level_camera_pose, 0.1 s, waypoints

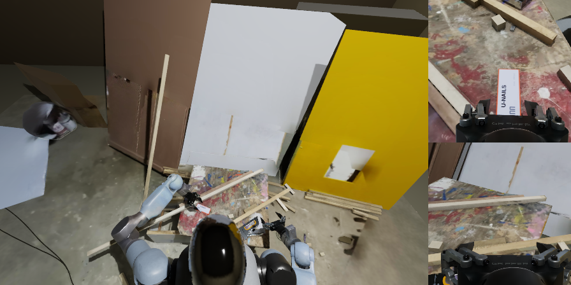R 334 1089 368, -24 57 79, 95 -1 30, 103. L -101 1205 466, 49 85 -19, -37 1 -93, 58. Camera 1250, 0 75 67, 100 0 0
R583772342476557579595499530103 L475801366549585481463501407058

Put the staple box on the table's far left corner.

L478806365549585480462500407058
